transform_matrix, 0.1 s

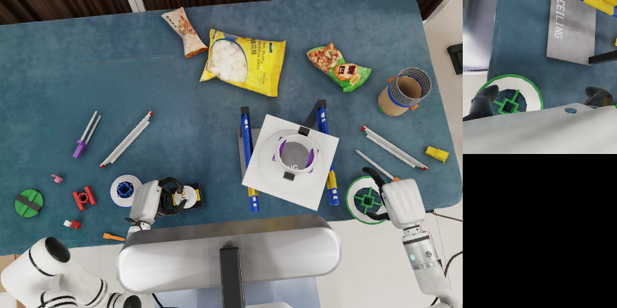R 288 -358 139, 35 44 -83, 91 7 42, 105, tips -2 71 141, -9 166 143, -18 69 92, -34 75 80, -50 77 69. L 340 103 94, 10 -86 -50, 99 11 2, 23, tips -2 98 117, 17 121 145, 20 69 88, 37 74 78, 53 78 69. Camera 199 -6 1119, 22 -3 -97, -11 -99 0
right matrix: -0.238 0.906 0.349 0.288 0.896 0.067 0.439 -0.358 0.375 0.417 -0.828 0.139; gripper: 0.105; thumb: -0.002 0.071 0.141; index: -0.009 0.166 0.143; middle: -0.018 0.069 0.092; ring: -0.034 0.075 0.080; little: -0.050 0.077 0.069
left matrix: -0.035 0.994 0.105 0.340 0.496 0.109 -0.862 0.103 -0.868 0.022 -0.496 0.094; gripper: 0.023; thumb: -0.002 0.098 0.117; index: 0.017 0.121 0.145; middle: 0.020 0.069 0.088; ring: 0.037 0.074 0.078; little: 0.053 0.078 0.069

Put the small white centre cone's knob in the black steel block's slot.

right gripper: 0.104
left matrix: -0.039 0.993 0.111 0.340 0.495 0.116 -0.861 0.105 -0.868 0.021 -0.496 0.096; gripper: 0.036; thumb: -0.001 0.097 0.119; index: 0.017 0.124 0.146
